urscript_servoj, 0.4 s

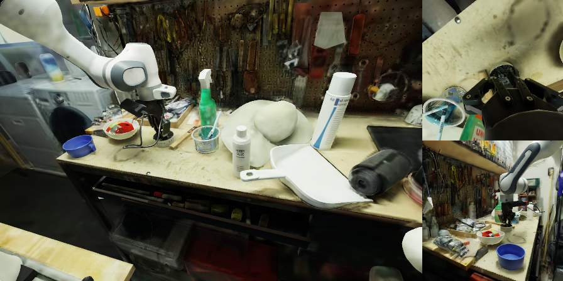R joints -11 20 -8 -120 2 138 9, 545 -194 33, -2 -1 -100, 51 86 -2, 34. Camera -18 -596 434, 79 27 -55, 28 -96 -7
servoj([-0.1946, 0.3421, -0.1413, -2.0872, 0.0292, 2.4132, 0.1552])
rq_move(155)

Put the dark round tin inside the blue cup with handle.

servoj([-0.2019, 0.3653, -0.1336, -2.0742, 0.0477, 2.4400, 0.1416])
rq_move(1)
